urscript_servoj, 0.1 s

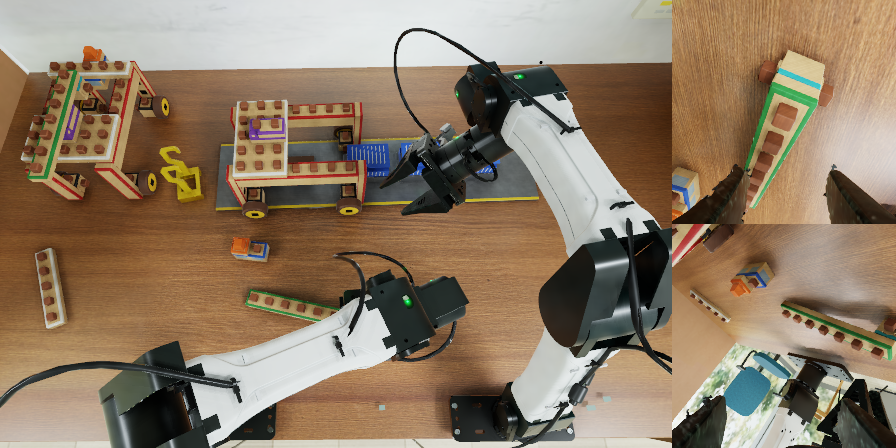R joints 10 114 104 -86 -49 38, 332 -56 205, -21 72 -65, -57 -64 -52, 53. L joints -66 97 72 -71 -13 19, 147 13 113, 16 18 -97, -98 -7 -18, 38. Camera 60 36 785, 36 1 -93, 0 -100 -1
servoj([0.1784, 1.9981, 1.8101, -1.4951, -0.8569, 0.6634]) # right
rq_move(111) # right
servoj([-1.1600, 1.6850, 1.2595, -1.2432, -0.2225, 0.3242]) # left
rq_move(151) # left

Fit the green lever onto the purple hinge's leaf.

rq_move(110) # right
servoj([-1.1382, 1.4765, 1.0686, -1.1167, -0.2319, 0.0181]) # left
rq_move(184) # left
